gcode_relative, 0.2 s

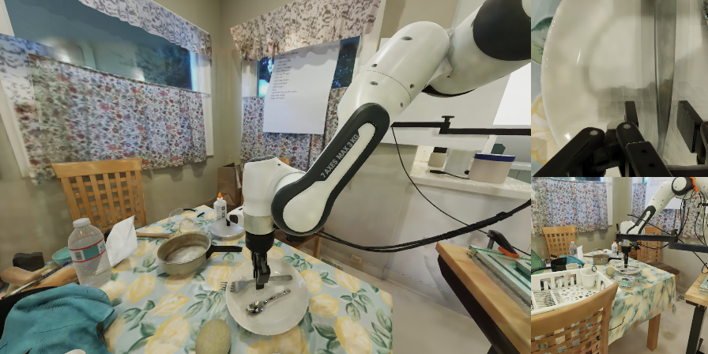R 656 82 30, -1 1 -100, -62 78 1, 36. Camera 497 429 434, 38 -89 -26, -91 -41 4

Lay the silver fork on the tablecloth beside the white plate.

G91 G1 X0.0 Y0.0 Z0.0 A0.0 B0.0 C0.0 S35.5
